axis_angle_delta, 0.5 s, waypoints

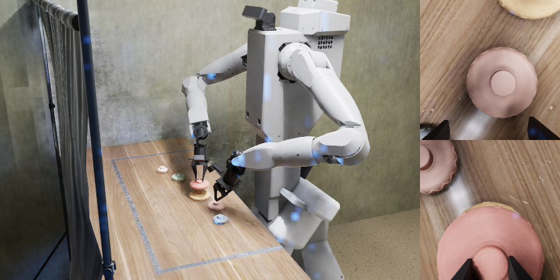R 406 31 85, 16 39 -91, 93 -36 1, 26. L 365 190 72, 25 -36 -90, -82 -57 0, 58. Camera 951 1708 915, -31 -89 -34, -94 33 0

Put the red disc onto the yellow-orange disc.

right position: 0.2 0.1 -1.3; rotation: -0.30 0.79 -0.53 0.2; gripper: 0.0
left rotation: -0.31 0.88 0.35 0.1; gripper: 6.0
